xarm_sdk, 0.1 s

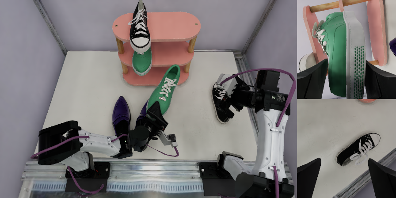R 238 -289 257, 57 47 -68, 79 -52 31, 88. L 227 -8 201, 82 -57 -12, -2 18 -98, 59. Camera -165 7 947, 51 2 -86, 1 -100 -2
right.set_servo_cartesian([237.9, -288.7, 257.4, 155.4, -41.8, 73.7])
right.set_gripper_position(838)
left.set_servo_cartesian([227.3, -7.9, 201.0, -96.8, 7.6, -125.7])
left.set_gripper_position(568)

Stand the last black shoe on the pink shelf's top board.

right.set_servo_cartesian([261.6, -335.9, 208.1, 163.8, -35.9, 51.0])
right.set_gripper_position(850)
left.set_servo_cartesian([230.7, -8.2, 241.9, -89.5, 1.2, -121.1])
left.set_gripper_position(178)
